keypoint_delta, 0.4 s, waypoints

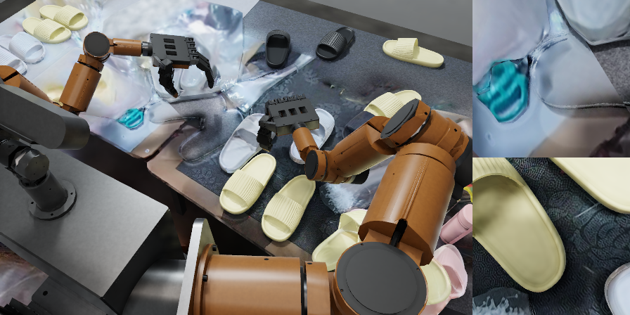R 123 918 750, -13 98 -14, -48 -18 -86, 114, tips -95 -57 162, -151 -179 145, -126 -199 141, -37 -90 43, -19 -109 35. L -184 886 952, -10 97 -20, 62 22 75, 113, tips -93 59 160, -150 179 144, -125 200 142, -37 91 42, -19 109 35. Camera 1039, 0 81 59, 100 0 0

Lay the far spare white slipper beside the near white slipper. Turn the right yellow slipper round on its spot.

R453502560518497493436499579t500500500i500500500m501501500r500500500l500500500 L499500501497498497502500503t500500500i500500500m500500500r500500500l500500500
